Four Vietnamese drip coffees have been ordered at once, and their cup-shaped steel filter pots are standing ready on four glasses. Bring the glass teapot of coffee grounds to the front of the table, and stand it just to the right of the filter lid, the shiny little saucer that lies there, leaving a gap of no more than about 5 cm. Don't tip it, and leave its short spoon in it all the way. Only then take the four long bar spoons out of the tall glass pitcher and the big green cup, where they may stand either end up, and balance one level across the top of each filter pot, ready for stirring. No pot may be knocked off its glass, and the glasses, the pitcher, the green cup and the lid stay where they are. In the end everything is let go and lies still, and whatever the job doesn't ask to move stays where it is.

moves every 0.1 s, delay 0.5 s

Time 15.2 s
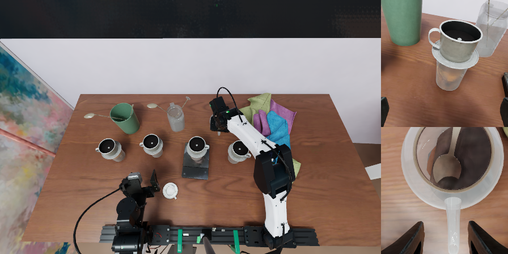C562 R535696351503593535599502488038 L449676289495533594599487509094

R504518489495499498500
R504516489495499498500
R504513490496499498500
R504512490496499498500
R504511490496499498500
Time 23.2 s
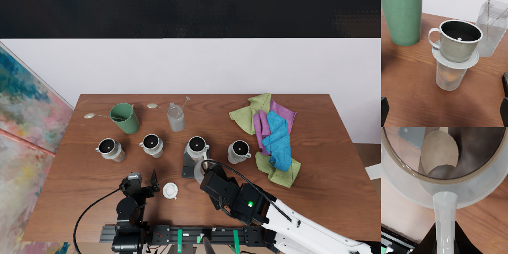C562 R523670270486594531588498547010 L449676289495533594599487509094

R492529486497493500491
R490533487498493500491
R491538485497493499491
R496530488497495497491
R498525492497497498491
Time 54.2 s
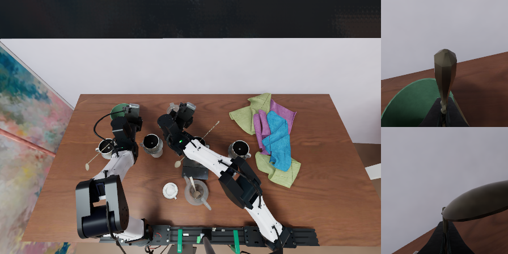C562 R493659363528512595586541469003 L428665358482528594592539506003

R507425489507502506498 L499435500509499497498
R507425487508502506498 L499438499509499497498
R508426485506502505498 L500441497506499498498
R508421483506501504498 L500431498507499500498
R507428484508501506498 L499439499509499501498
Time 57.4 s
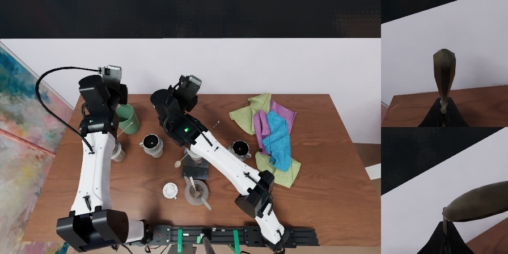C562 R497614355529509595586540470003 L428619360484531594595531506003

R529503491491490519498 L499479484503489473498
R527508491490490518498 L498481484503489473498
R526510491489490517498 L498482484503489474498
R525512490489490517498 L498483484503489474498
R525513489489489517498 L499487484503489473498
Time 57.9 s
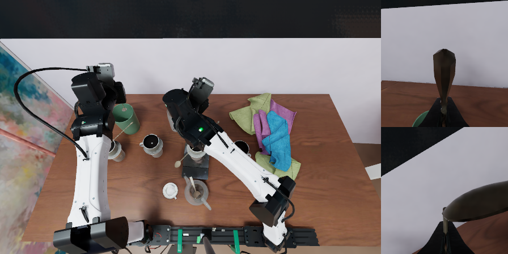C562 R505618352520523595585544472003 L430614355484536592599510514003

R525515488489489517498 L499491484503489473498
R525518487489489517498 L498498484502489473498
R523520486488489516498 L497502483502489473498
R522523486488488516498 L497508483502489473498
R522525486488488516498 L499515483501490472498
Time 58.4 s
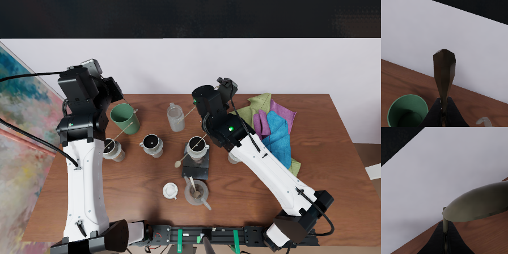C562 R518620349505537593579556473003 L431607348484540590594479526003

R522528485488488516498 L500530484499490471498
R520528485489487517498 L500540486497491471498
R519529484489487517498 L500546487497491471498
R518530484489487517498 L500547487498491471498
R517531483489487517498 L501550486498491471498
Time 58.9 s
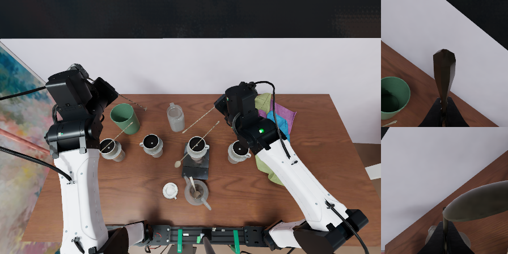C562 R531626345489549587570565472003 L431603340483541590579451537003

R516532483490487516498 L502553485498491471498
R508522485493489513498 L501543490497494478498
R507521486495489512498 L501545491497495479498
R509521486495488511498 L501547491498495480498
R511523486495490510498 L502550489496495480498
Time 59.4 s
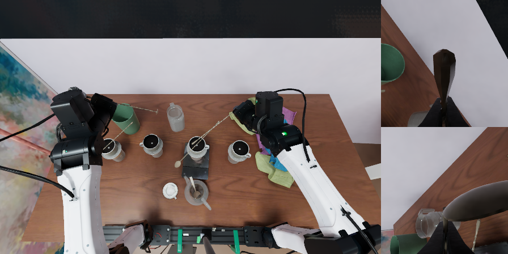C562 R544638341472558577561572467003 L432613333486545588555429544003

R512524486495490510498 L502552489496495480498
R512528486494489511498 L502552489497494479498
R512528487494490510498 L502552488497495480498
R511532488493489511498 L503553488496494479498
R511536487492489511498 L503555487497494478498
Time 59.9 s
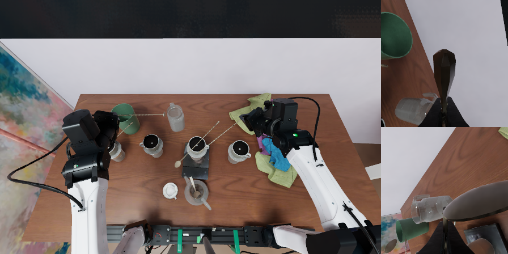C562 R551648338457560567552577464003 L432626328489546588532418547003

R511535487492490510498 L503552487497495480498
R508534487493490510498 L503554486496495479498
R507532487494491510498 L503555486496495478498
R506530487495492509498 L504552486496495479498
R503527488495493507498 L504552486496495481498
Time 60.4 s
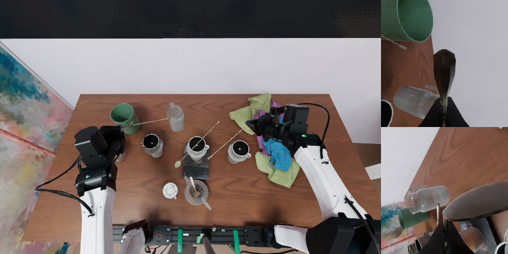C562 R559656335446559560546581463003 L433640324492547588510413548003

R500523490497494506498 L505547488497496483498
R499521491497495505498 L504544489496497485498
R499518491497497505498 L503538490495498487498
R499518492498497505498 L503534492496499490498
R499518493498498504498 L503533494496500493498
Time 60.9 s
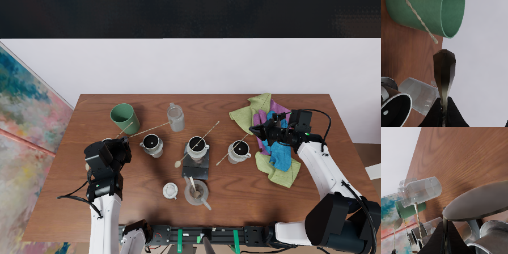C562 R564666333437558552542581460003 L433656320496548588488413547003

R499518493498498504498 L503534494495500494498
R499516493498498504498 L502533494494500494498
R499516493498498504498 L502533494494500495498
R500516493498499504498 L502533494494501495498
R500516493498499504498 L502533494493501495498
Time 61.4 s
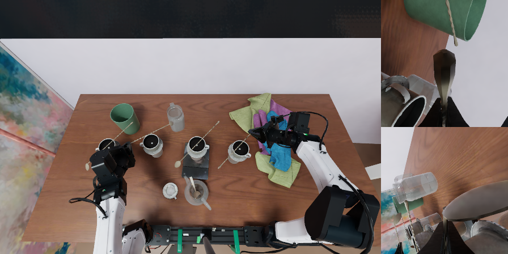C562 R564670332434557549541582460003 L433664318497547588476414545003

R499516493498499504498 L502533494493501495498
R499514493498499504498 L502529494494501496498
R499513493497499504498 L502527494494500496498
R499511493497499504498 L502525493494500496498
R499510493498499504498 L502524494494500496498
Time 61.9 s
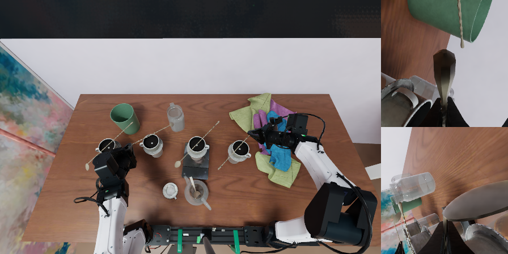C562 R564673332434557549541582460003 L434668318498546589475414544003

R499509493498499504498 L502524494494500496498
R499509493498499504498 L502524494494500496498
R499507495498499503498 L502519495495500496498
R499504497 L501510497497501497498
R499502498 L501504499
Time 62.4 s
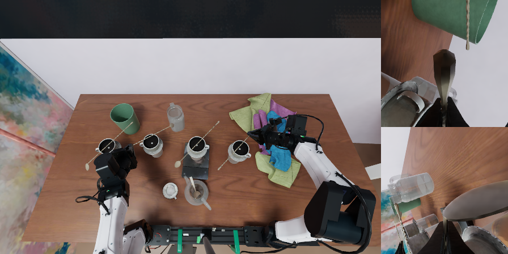C562 R564674332434557549541582460003 L434670318498546589475414544003

L501502499
hold
hold
hold
hold
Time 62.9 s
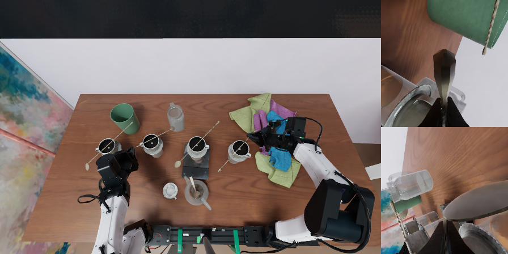C562 R564677330432556547539582459003 L434675316499551586472417548003

hold
hold
hold
R501500500500500500536 L500500500500500501536
R501500500500500500536 L500500500500500501536
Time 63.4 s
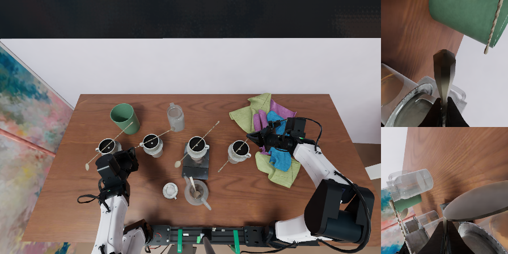C562 R564677330431555547539583459003 L434675316501551586472417549003

R500500500500500500521 L500500500500500501522
R500500500
hold
hold
R508493495 L500494489
R517486489 L500487478
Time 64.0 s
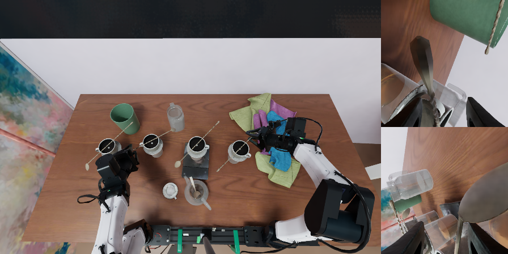C562 R564677330431555547539583459038 L434675316501551586472418549037

R523473484 L499472469
R524457485506499498500 L500462468505501502500
R520438484511498497500 L502450469506502502500
R517429482513497496500 L502438471507503503500
R514432482512497496500 L501430477509503504500
R512438484512497496500 L501432480510504505500
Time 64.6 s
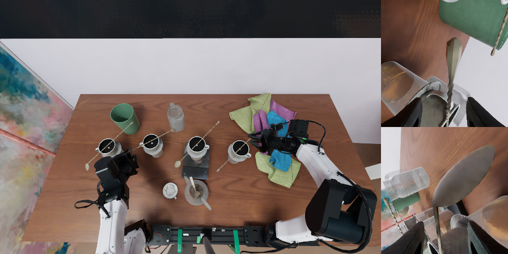C562 R567678326431557544536580452038 L434675311500555584470420552037

R508458492511497496500 L503452490508505505500
R503473499510497496500 L503467498507505505500
R500483501507498497500 L504478502506504503500
R499485500505499498500 L502482501505503502500
R499485500504499499500 L501483501504502502500
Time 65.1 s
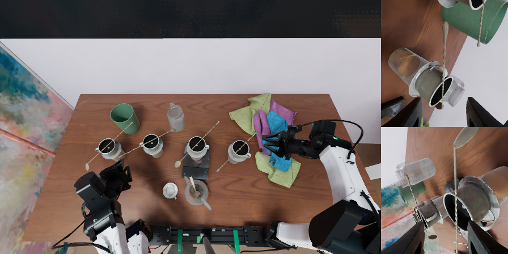C562 R575660316431557544535580451038 L433662295498556583467422553037

R499485500504499499500 L501483502504502503500
R500487501504500499500 L501486502504501502500
R500491500503500499500 L501492501
R500495500 L500496501
R500498500 L500497501
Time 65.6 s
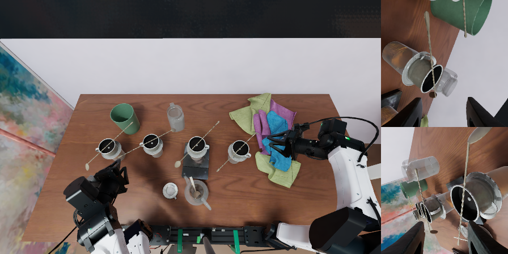C562 R577655314431557545538581456038 L434655293500553585470419551037

L500498501
L499498500
hold
hold
hold
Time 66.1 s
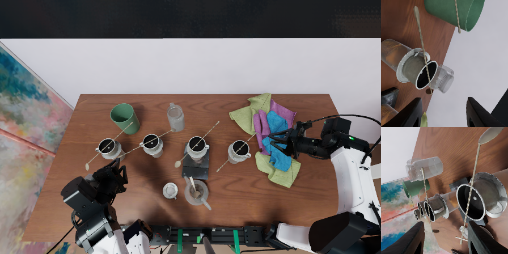C562 R576652315431556547539583460038 L434652293501551586472418549037

hold
hold
hold
hold
hold
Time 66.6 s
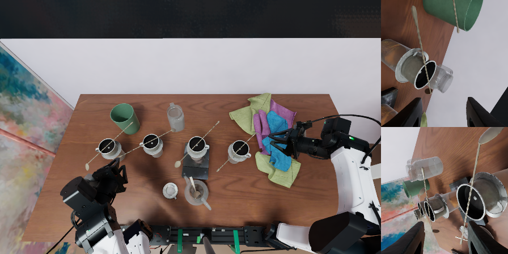C562 R576652314431556547539583459038 L434651293500551586472417549037

hold
hold
hold
hold
hold
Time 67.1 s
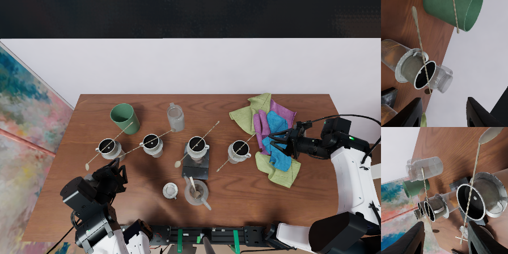C562 R576652314431556547539583459038 L434651293500551586472417549037

hold
hold
hold
hold
hold
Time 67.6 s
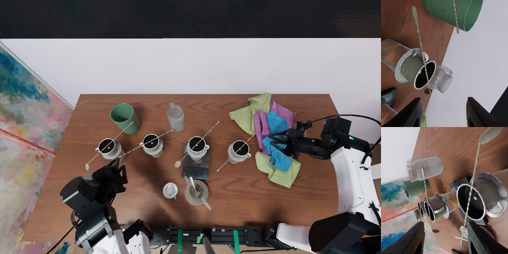C562 R576652314431556547539583459038 L434651293500550586472417548037

done
